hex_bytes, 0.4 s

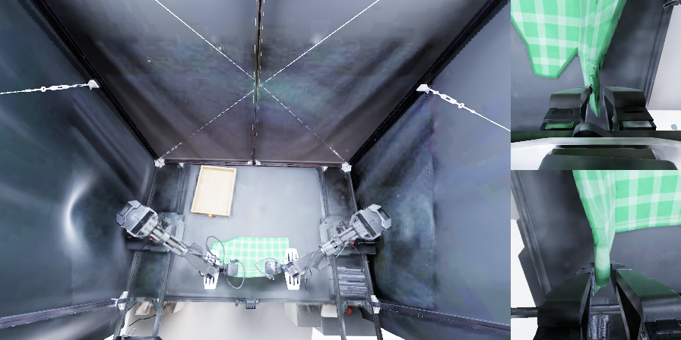R 182 1067 31, 1 100 0, 2 0 100, 11. L -166 1116 33, -1 100 0, 0 0 -100, 9. Camera 1245, 2 90 44, 100 -3 0

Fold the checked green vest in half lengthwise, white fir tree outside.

8058068027F9804803FFF800805800800800800FFF
